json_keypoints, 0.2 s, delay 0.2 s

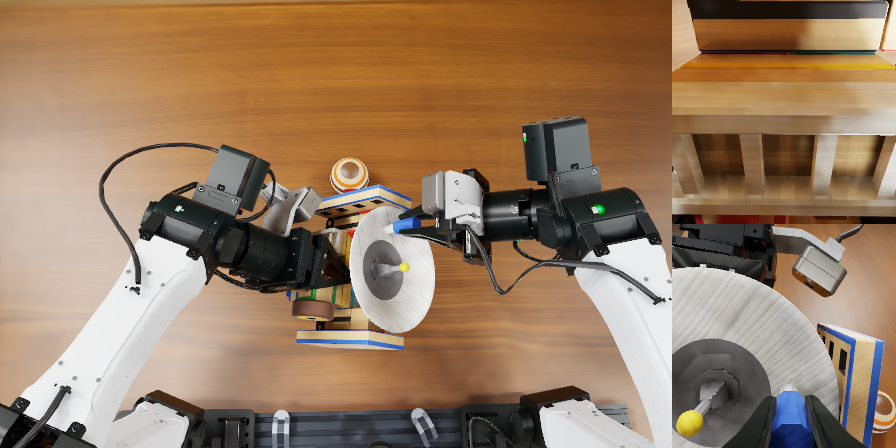R 243 -62 247, 9 87 -48, 100 -6 8, 17. L 195 42 177, -12 -71 -69, -10 -68 72, 63. Camera 33 30 903, 31 0 -95, -2 -100 0
{"right": {"points": [232.0, -166.6, 305.2, 224.5, -61.0, 245.7, 261.1, -63.2, 248.5]}, "left": {"points": [209.9, 127.3, 259.2, 191.0, 13.2, 206.7, 199.4, 69.9, 146.4]}}

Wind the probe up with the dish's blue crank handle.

{"right": {"points": [200.9, -137.1, 331.1, 195.7, -29.7, 276.7, 218.0, -30.3, 277.8]}, "left": {"points": [211.3, 129.6, 254.6, 195.9, 20.1, 195.6, 200.7, 71.1, 144.3]}}
